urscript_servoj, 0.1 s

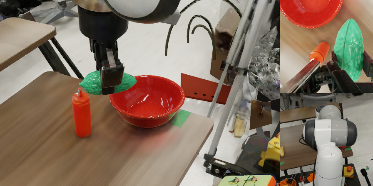R joints -18 19 8 -129 -24 155 -36, 571 -102 165, 14 -15 -98, -71 67 -21, 38. Camera 200 389 556, 43 -70 -56, -85 -52 0
servoj([-0.3066, 0.3237, 0.1398, -2.2499, -0.4179, 2.7097, -0.6319])
rq_move(144)

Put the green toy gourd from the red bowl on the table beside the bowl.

servoj([-0.3103, 0.3911, 0.1928, -2.1561, -0.3344, 2.6426, -0.6522])
rq_move(254)
